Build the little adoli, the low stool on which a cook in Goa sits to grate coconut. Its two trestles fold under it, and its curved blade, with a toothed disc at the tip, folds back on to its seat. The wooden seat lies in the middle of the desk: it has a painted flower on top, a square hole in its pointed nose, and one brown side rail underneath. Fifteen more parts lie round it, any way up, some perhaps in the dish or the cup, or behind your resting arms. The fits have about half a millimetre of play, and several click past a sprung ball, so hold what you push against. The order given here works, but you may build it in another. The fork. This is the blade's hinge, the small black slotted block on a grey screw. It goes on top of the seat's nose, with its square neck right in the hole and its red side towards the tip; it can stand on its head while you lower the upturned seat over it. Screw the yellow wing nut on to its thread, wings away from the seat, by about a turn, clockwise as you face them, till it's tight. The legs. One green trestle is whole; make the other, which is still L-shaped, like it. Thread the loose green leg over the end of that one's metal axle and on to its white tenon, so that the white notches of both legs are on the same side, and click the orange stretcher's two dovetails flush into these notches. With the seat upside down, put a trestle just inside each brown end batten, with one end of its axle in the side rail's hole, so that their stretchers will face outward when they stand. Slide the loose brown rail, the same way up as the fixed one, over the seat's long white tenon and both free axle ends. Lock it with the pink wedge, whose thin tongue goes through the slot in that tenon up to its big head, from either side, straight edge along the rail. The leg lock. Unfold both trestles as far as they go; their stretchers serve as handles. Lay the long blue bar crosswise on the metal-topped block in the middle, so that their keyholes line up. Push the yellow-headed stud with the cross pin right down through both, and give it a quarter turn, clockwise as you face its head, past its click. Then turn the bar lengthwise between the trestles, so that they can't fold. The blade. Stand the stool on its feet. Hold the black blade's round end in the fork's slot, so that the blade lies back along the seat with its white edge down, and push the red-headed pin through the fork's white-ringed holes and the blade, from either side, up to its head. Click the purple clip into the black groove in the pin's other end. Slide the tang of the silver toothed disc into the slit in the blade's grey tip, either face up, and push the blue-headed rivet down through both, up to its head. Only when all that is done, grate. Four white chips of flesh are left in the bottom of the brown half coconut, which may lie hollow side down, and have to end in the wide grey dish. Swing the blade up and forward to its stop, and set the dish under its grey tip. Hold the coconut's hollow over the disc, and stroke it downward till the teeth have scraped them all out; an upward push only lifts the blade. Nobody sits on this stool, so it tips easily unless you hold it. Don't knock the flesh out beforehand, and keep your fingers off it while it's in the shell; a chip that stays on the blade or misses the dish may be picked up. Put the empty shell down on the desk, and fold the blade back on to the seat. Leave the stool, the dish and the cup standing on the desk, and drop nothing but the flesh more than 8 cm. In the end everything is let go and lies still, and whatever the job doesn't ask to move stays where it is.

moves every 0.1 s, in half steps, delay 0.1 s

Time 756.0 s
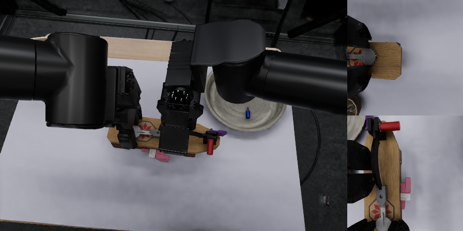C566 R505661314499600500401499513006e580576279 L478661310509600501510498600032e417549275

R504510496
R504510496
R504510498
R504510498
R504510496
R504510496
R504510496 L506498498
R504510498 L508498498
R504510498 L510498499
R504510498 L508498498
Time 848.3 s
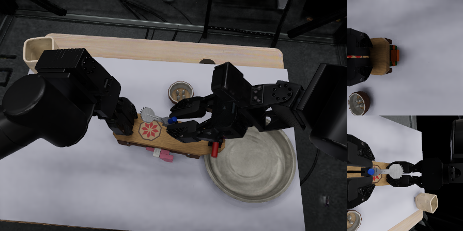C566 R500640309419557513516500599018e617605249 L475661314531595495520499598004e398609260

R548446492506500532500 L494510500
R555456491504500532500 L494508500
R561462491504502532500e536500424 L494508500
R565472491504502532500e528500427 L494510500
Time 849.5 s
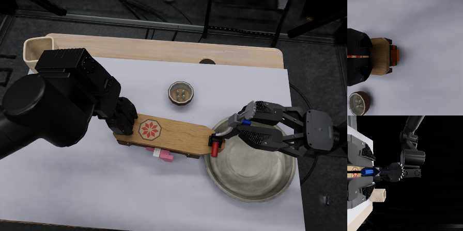C566 R535625303402492516516499599018e630607218 L475661314531595495520499598004e398609260

R538524496501502518500 L494510500
R524518497499500510500 L494508500
R520516499500500508500 L494508500
R518516497502500508500 L494510500
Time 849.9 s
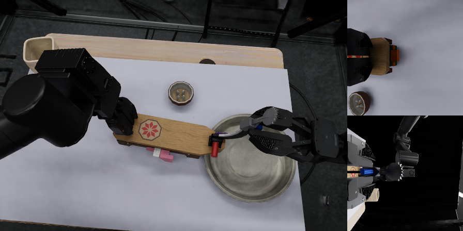C566 R541628302403481516516500599018e628612217 L475661314531595495520499598004e398609260

R516514499502502508500 L494510500
R512512499500502506500 L494508500
R512512499500500506500e488520493 L494508500
R512512499500500506500 L494510500
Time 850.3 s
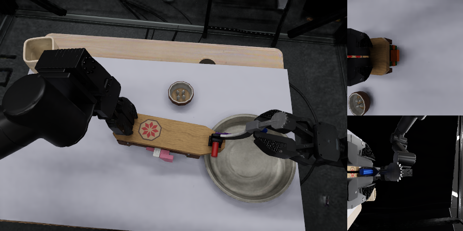C566 R543630301404475516517499599018e626616216 L475661314531595495520499598004e398609260

R512512501500500506500 L494510500
R512512499500500506500 L494508500
R506508500 L494508500
R502504500 L494510500
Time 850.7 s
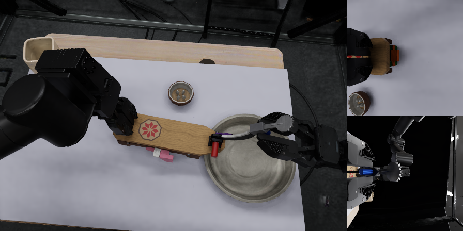C566 R546632301406471516516500599018e624619216 L475661314531595495520499598004e398609260

L496510500
L496510500
L494508500
L494508500
L496510500
L496510500
R500502500500500500517 L494508500
R500502500500500500517 L494508500
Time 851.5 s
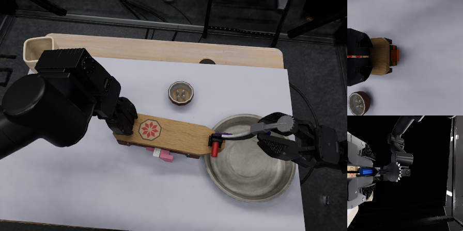C566 R546632301406471516517500599019e624620216 L475661314531595495520499598004e398609260

R500496500500500500514 L496510500
R500494500502500500506 L496510500
R500494500 L494508500
R502494502 L494508500
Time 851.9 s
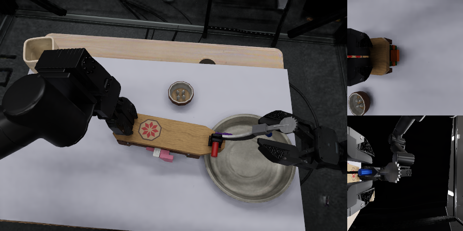C566 R546633301405472516516501599034e624620216 L475661314531595495520499598004e398609260

R502494502 L496510500
R500494502 L496510500
R500494500 L494508500
R500494500 L494508500
R502494502 L496510500
R502494502 L496510500
R500494502 L494510500
R500492500 L494510500
R500492500 L496508500
R500492502 L496508500
R502494502 L494510500
R502494502 L494510500
R500494502 L496508500
R500492502 L496508500
R500492502 L494510500
R500492502 L494510500
R500492502 L496508500
R500492502 L496508500
R502494502 L494510500
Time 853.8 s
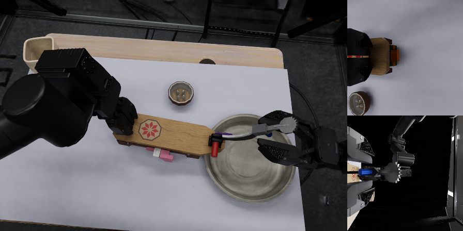C566 R546633301405472516516500599034e624620216 L475661314531595495520499598004e398609260

R502496500 L494510500
L496508500
L496508500
L494510500
L494504500
L496496500
L496490500
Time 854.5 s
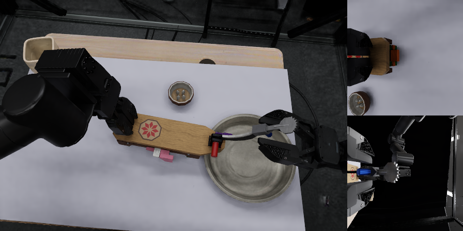C566 R546632301406471516517500599034e624620216 L475661314531595494520500598004e398609260

L496486500
L498488500
L498490500
L506488508506508506500
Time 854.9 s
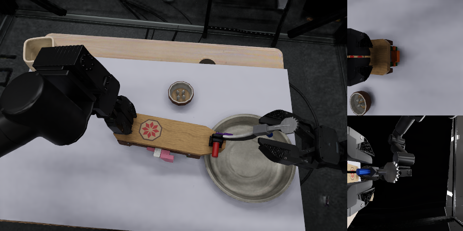C566 R546632301406471516517500599034e624620216 L475659314531595494519500598004e398608261

L513488515513516513500
L517490515513516511500
L517492511511516513500
L519492515513520515500
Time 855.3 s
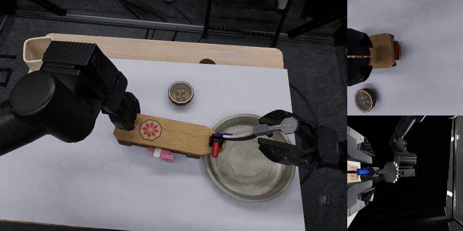C566 R546632301406471516517500599034e624620216 L477656316524597499528494596004e400606264

L517492513513518513500
L515494515513516513500
L519494515515520513500e515460527
L517494513511518511500e511458525
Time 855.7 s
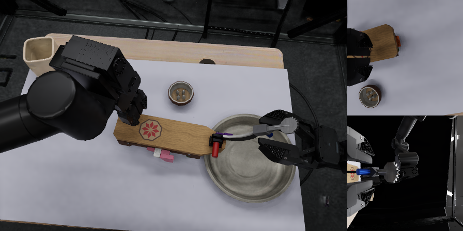C566 R546632301406471516517500599034e624620216 L482655320515599507543487589004e404601270

L513494515513518513540
L519496519517520515540
L517498513513516513540
L515500511511516513540e519462523
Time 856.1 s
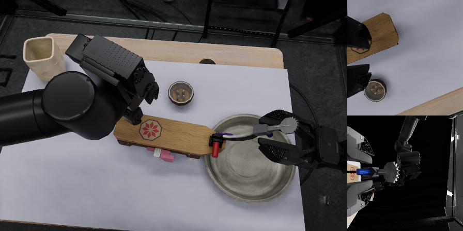C566 R546632301406471516517500599034e624620216 L485654323508599515554483583036e407596274

L517500517515520515540e521452525
L513498515513516513530
L515500515513516513517
L517500517515520515507
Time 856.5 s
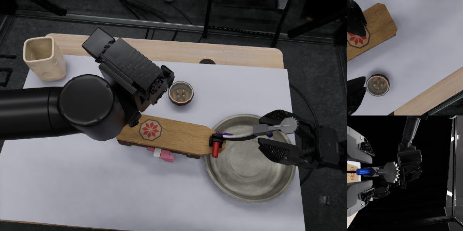C566 R546632301406471516517500599034e624620216 L488654326502597523565481574078e411589277

L515500513511516513500e521460517
L513502513511516513500e523452517
L515498519515520517500
L513500515513516513500
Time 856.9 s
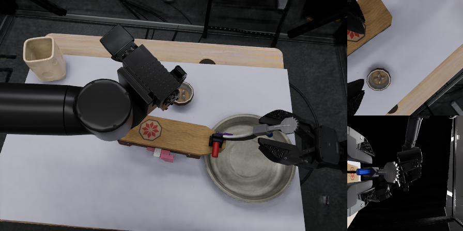C566 R546632301406471516517500599034e624620216 L492654328497595532575481563083e415583281

L515500515513516513500
L517502517515520515500e531460514
L515502513511516511500e529454511
L509502514513516513500
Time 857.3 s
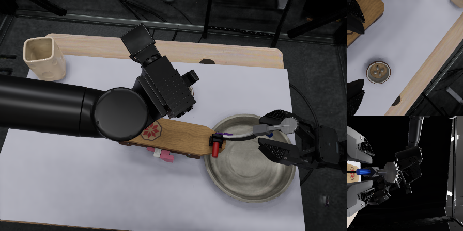C566 R546632301406471516517500599034e624620216 L496654332494591542584482551083e421579283

L515504519515518515500
L515508513511516513500
L511512513511514511500
L513518515513516511500e534478508
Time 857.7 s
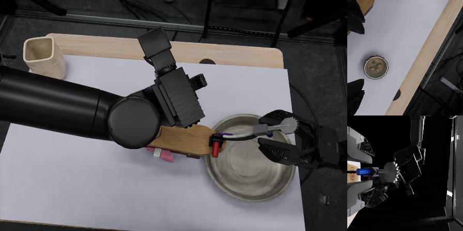C566 R546632301406471516517500599034e624620216 L499655335491586551591486539083e426574285

L515522513513516513500e540476508
L503512510507510510500
L503514510508508508500
L507518512508510506500
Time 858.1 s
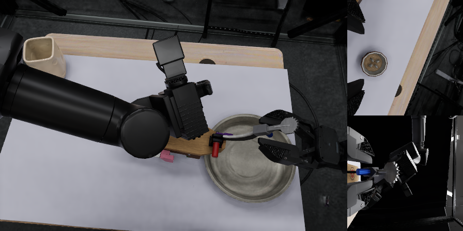C566 R546632301406471516517500599034e624620216 L502658337491581558595490529083e432572287

L510524508508510506500
L506524508508508508500
L506522504506508506500
L504516504504506504500
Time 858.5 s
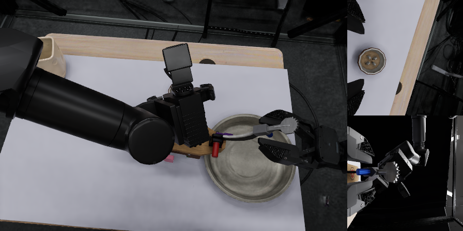C566 R546632301406471516517500599034e624620216 L504662339491577563597493522083e436573287

L502514506504504504500
L504514504504506504500
L502516502504506504500
L502514504504504504500
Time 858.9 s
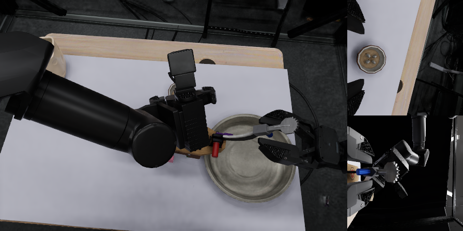C566 R546632301406471516517500599034e624620216 L505664340492575565598495518083e438574288

L502514504
L502512504502502502500
L500510502504504502500
L502508502e496516500
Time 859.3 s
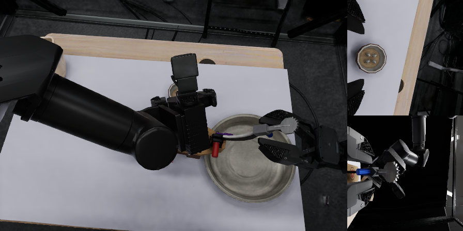C566 R546632301406471516517500599034e624620216 L506666340492574567599496516083e440576288

L500510500502502502500e496518500
L500510502502502502500
L500508504
L500508502502502502500
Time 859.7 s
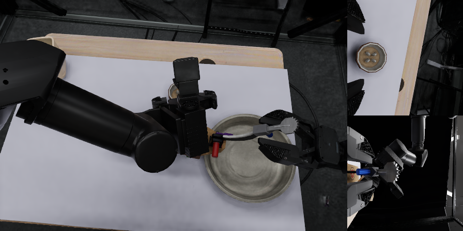C566 R546632301406471516517500599034e624620216 L506668341492572569599497514083e440578288

L502510502502504502500
L502510502
L500510502502502502500
L500508502502502504500e496516500
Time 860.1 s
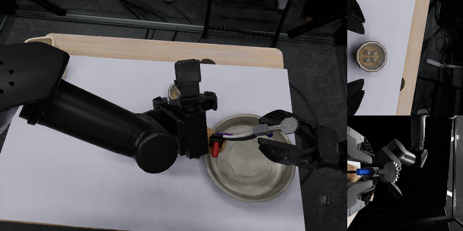C566 R546632301406471516517500599034e624620216 L507669341493571570599498512083e441579288

L500508502502502502500e494518500
L500506502
hold
hold
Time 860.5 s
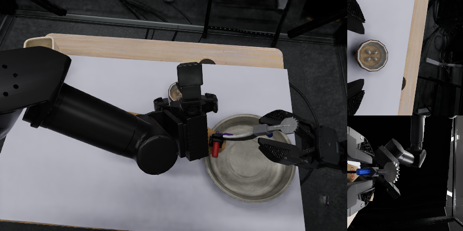C566 R546632301406471516517500599034e624620216 L507671341493571570599499511083e440581288

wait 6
L498508508
L497514514500500502500
L495516514
L499516510
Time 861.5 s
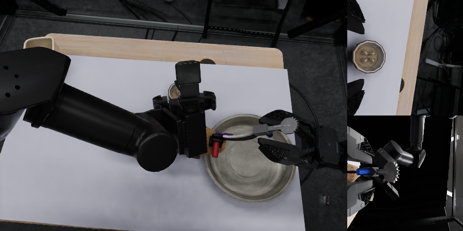C566 R546632301406471516517500599034e624620216 L506672344492571571599499512083e440582288

L500514508
L502510504e492518498
L502510504e492520498
L502510506
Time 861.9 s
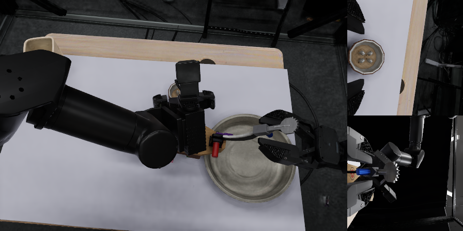C566 R546632301406471516517500599034e624620216 L506674345492570570599500511083e440584288

L502508506
L502506506
L504506506
L504508504
